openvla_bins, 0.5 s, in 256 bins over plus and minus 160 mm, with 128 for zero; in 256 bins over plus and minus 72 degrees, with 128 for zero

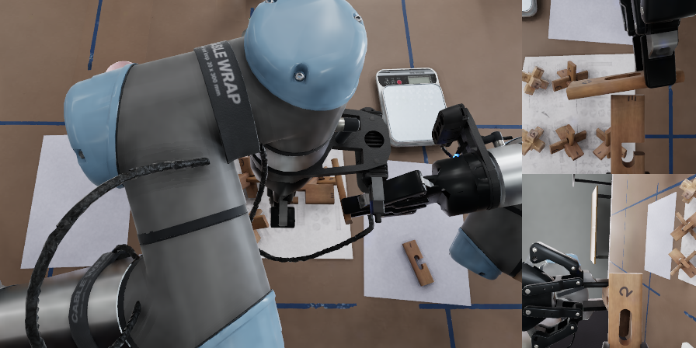R 124 45 529, -95 23 20, 26 30 92, 28. L 24 25 533, -1 35 94, -1 94 -35, 28. Camera 809, 1 -34 -94

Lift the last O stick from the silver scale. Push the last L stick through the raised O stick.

126 131 129 128 128 128 1 128 128 128 128 128 128 1
